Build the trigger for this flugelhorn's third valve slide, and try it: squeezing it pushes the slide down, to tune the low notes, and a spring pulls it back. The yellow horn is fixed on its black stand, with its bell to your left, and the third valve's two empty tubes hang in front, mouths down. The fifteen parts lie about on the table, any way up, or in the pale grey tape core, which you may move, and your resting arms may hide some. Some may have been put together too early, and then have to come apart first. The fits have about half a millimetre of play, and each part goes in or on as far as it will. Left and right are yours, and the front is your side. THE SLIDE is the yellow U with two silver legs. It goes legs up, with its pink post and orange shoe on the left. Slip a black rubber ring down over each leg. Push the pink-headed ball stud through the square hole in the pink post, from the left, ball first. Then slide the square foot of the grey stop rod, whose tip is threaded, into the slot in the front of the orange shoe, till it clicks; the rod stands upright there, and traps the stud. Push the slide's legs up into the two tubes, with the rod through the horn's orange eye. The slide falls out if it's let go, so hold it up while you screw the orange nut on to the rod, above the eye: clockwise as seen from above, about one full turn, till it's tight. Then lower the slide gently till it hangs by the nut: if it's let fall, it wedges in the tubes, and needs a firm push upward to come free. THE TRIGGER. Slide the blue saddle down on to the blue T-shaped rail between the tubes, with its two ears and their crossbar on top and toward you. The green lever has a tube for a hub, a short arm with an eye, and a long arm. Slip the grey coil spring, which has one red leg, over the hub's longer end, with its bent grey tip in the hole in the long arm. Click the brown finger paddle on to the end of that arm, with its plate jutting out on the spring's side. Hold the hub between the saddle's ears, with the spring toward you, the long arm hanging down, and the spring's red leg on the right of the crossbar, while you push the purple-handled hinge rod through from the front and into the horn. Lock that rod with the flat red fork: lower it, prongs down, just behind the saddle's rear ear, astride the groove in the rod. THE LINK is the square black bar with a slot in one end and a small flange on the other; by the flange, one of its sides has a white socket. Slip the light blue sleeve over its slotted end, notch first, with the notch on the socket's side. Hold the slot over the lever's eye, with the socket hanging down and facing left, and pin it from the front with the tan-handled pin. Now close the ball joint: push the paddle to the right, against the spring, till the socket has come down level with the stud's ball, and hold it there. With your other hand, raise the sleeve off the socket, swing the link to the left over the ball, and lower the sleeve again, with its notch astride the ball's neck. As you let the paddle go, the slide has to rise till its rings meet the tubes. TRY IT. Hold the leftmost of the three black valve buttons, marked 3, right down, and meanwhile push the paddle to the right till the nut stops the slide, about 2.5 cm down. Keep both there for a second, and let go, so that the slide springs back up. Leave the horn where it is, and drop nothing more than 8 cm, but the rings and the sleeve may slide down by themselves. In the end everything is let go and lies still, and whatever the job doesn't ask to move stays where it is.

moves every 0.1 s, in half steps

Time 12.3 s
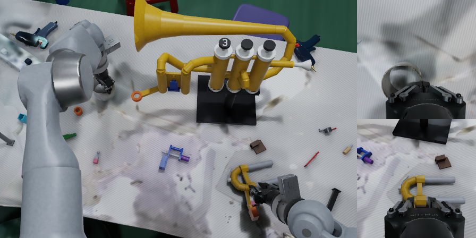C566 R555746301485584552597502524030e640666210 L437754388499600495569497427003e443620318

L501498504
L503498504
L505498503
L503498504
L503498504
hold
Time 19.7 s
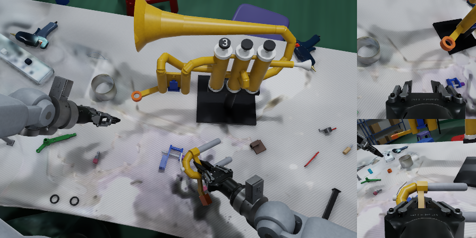C566 R508733316442542570582527551014e633674227 L452721349545585527585469457043e398579279

R444482504513492514490 L525480435505488481500
R440484506513492516490 L525476435509486480500e456502435
R446486505513492514490 L521484435503488483500e464502445
R446488503513492514490 L528480438505486481500
R438484505515492516490e462542505 L528474438508484478500
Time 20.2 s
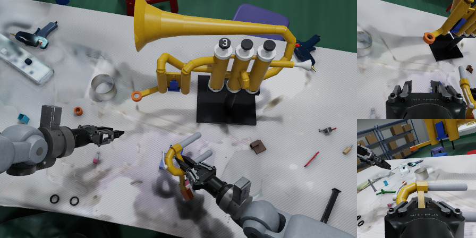C566 R494728318433525570574531560014e627681231 L457714337554575539584459464043e389578266

R448486503511494514490e466538502 L526486439503488481500
R450486507511494514490 L527486443504488479500
R443482510515492518490 L529480444508484476500
R450488507513494514490 L525488447503488483500
R460494505510494510490 L524492463504490485500
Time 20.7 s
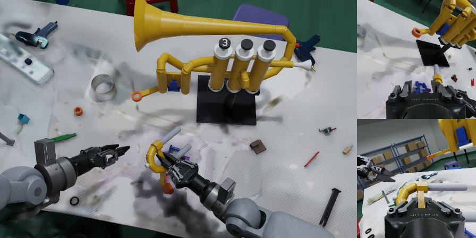C566 R480724319426507567565533568014e617689234 L462710323560563550580447472043e386579261

R462490505510494510490 L522494476505488483500
R462490505510494510490 L522498476503490483500
R468494502508496509490e469524499 L517498481502492487500e473536482
R484500501505498503490e481516495 L510500488501496494500e478524479
R488498502505498505490 L510504500
